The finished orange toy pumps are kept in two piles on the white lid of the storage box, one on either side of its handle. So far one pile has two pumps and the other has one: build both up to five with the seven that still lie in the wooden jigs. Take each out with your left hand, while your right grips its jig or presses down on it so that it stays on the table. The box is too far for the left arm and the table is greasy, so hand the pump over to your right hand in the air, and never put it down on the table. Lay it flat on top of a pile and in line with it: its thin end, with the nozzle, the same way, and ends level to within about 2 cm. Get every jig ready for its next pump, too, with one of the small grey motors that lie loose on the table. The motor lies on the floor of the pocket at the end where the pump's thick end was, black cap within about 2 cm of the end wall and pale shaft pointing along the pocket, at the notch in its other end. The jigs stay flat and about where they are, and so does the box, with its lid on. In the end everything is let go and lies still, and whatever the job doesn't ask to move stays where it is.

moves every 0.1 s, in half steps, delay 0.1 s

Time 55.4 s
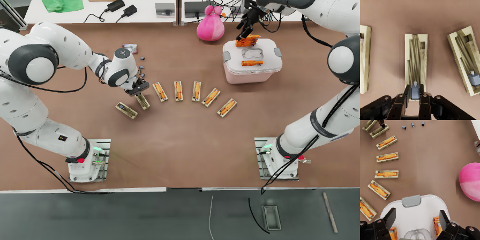C568 R574692449463593503520504598078e628596335 L435755398500600500416500445018e389601339

R401500434494530494500 L506512502498500500512
R399498436494530496500 L506510502498500498505
R398498438494532496500 L506496504
R398498438494532494500 L506482506
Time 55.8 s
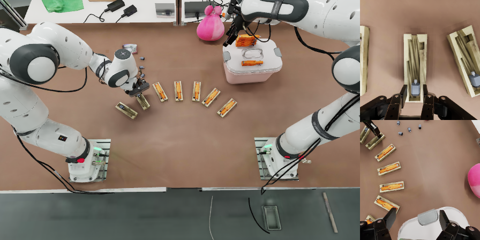C568 R557692438467594506534506594078e626594329 L436756398500600500416500445029e389602339

R398498440494532494500 L506452506
R398498440494530494500 L504426504
R398498442494530494500 L518428505488502495540
R398498444494532494500 L528438506479506490540
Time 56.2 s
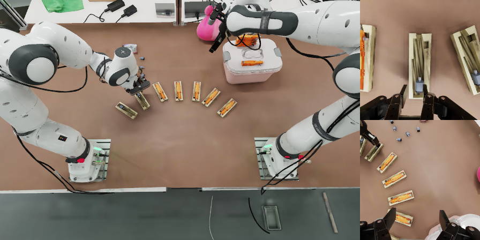C568 R541692428471596508548507587078e623594326 L438752400501600500417501445030e389601339

R396498446496532494500 L559460517461510481540
R392498449496532494500 L586482529446512472531
R387498453494530496500 L609494541437514463519
R381500457494530496500 L627504550433514459506
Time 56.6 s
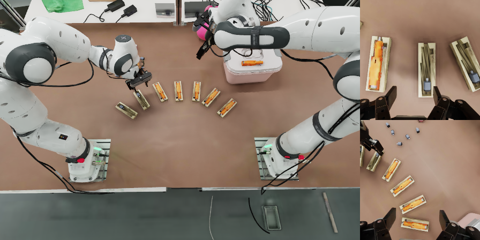C568 R526692416477597511561506579078e620594325 L445746402508598481415497448073e389604343

R379504461492530493500 L631508550433514455500
R377508462493532491500 L631506548437512455500
R375518460491532491500 L611500537449508460500
R375528460491532491500 L592490527461506465500
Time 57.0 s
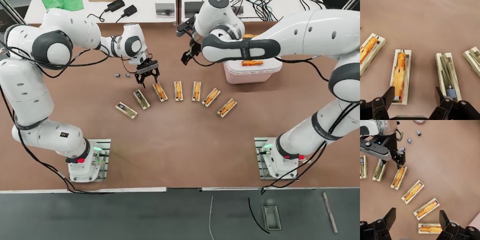C568 R510691406481597514572504569078e615596327 L459749409520586453412495453074e390617361

R375566460491530491500 L563484513476504472500
R375600460491532489500 L540478503486504479500
R375638460491532489500 L526488496491502483500
R373660460491532489500 L519502491493502485500
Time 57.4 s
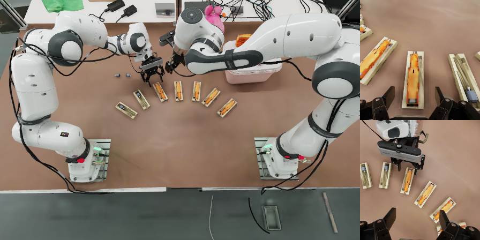C568 R493702396487598514582502557078e604602333 L464753411524582447411496454074e391626369

R384666469491528489500 L519510491495502486500
R393662480493526491500 L519518493495502486500
R422656500496520494500 L518506497497502486500
R445652514498514498500 L518494499497502486500
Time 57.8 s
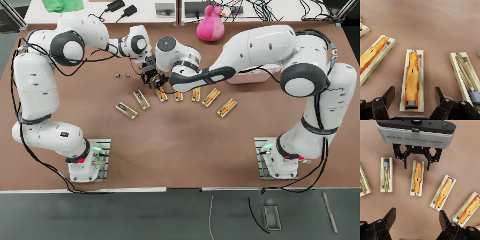C568 R480726388494599512588500548078e589614340 L464757410524581446411496454074e391628370

R470640524500508500500 L518480501497502488500
R486632527 L518474503497502488500
R490614527 L518474503497502488500
R488602525 L518474501497502488500
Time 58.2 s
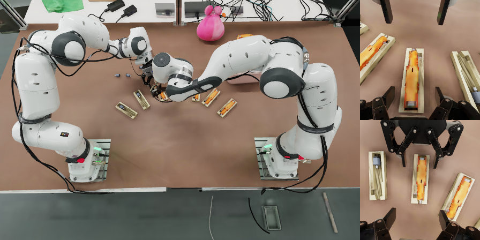C568 R478746389494599512588500547078e581623344 L465758410525581446411496454074e391629371

R484586523 L516476499497502488500
R480576523 L516476497497502488500
R480554521 L510480495497502492500
R483536517 L504484494496500494500
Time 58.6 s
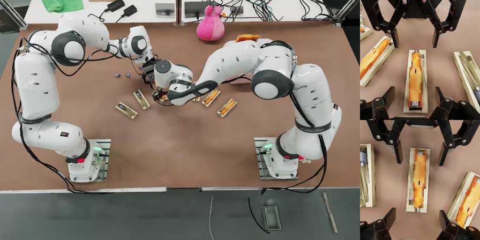C568 R478756390494599512588500547078e578629346 L467756411527580446411500455074e391629371

R485528515 L500490496
R487528515 L498494496
R489526515 L498498496
R491522515 L498500496
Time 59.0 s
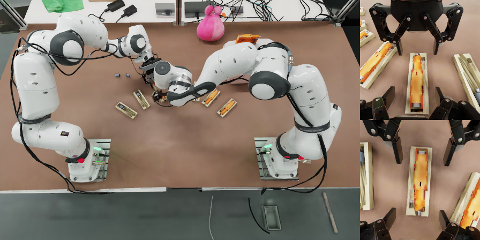C568 R477758390494599512588500547078e577630347 L467755411529578445411501455074e390629371

R491520515 L498500496
R489518515
R489518515 L498500498
R489518515 L498500498
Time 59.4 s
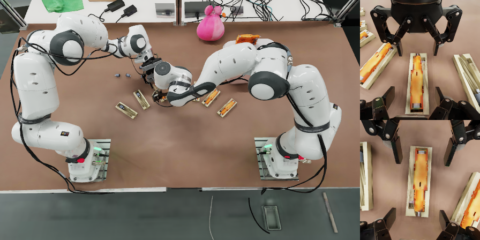C568 R477758391494599512589500547078e577631347 L467755411529578445411501455074e390629371

R491518513 L498500498
R493514508 L498500498
R498508504
hold
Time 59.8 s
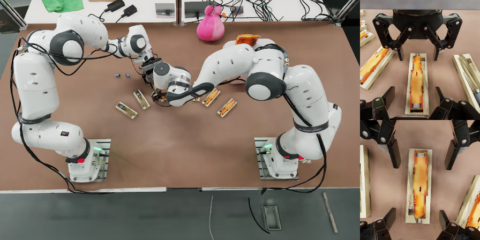C568 R476761392494599512589500545078e576634348 L467755410529578445411501455074e390629371

R502494498
R504492498
R506494496
R506494496
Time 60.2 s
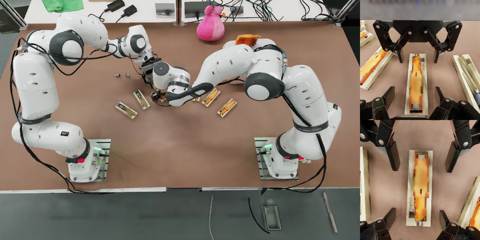C568 R475761393494599513589500545078e575634348 L467755410529578445411501455074e390628371

R506496496
R504496496
R504494496
R504494496
R504494496
R504496498
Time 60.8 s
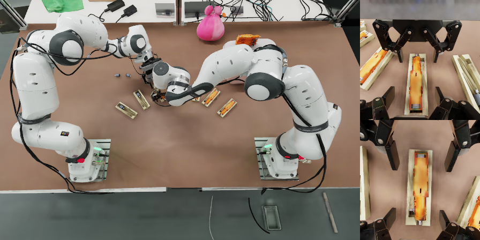C568 R475760393494599512589500545078e575634348 L467755410529578445411501455074e390628371

R504498498
R504500496
R504502496
R504502498
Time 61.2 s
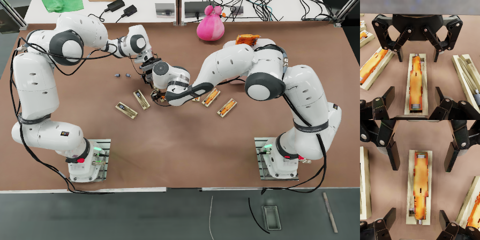C568 R476760392494599512589499545078e575634348 L467755410529578445411501455074e390628371

hold
hold
hold
hold
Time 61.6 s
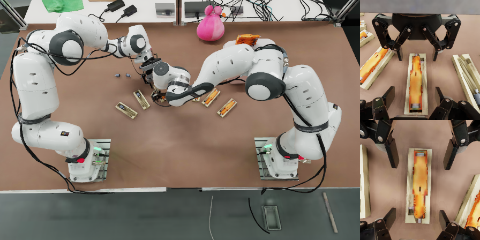C568 R476760392495599512589499545078e575634348 L467755410529578445411501455074e390628371

L500502500500500502462
R500500502500498502500 L500502498500498502462
R500500502500498502460 L500506500500498502463
R500500502500498502460 L500508500500498500479
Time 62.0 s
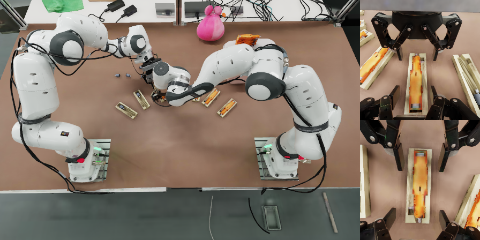C568 R476760392495599512589499545078e576633348 L467755410529579445411501454042e390628371

R498500502500498502460 L498510500500500500494
R498500500500498500460 L498512500
R498500500500498500460 L500514500
R498500500500498500460 L502514500
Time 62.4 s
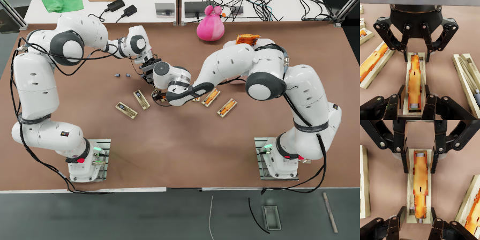C568 R476760392494599512589500545046e576633348 L466756410528579446411500454036e390628371

R498500500500498500460 L502516500
R498500500500498500460 L502518500
L502520500
L502522500
L502522500
L502522500
L504512500500500498464
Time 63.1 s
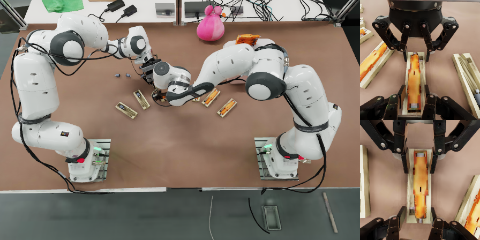C568 R476760392494599512589500545046e576633348 L466756410528579446411500454036e390628371

L504504500500500498464
L502504500500500498465
L496500498498502500477
L496490498500502500477
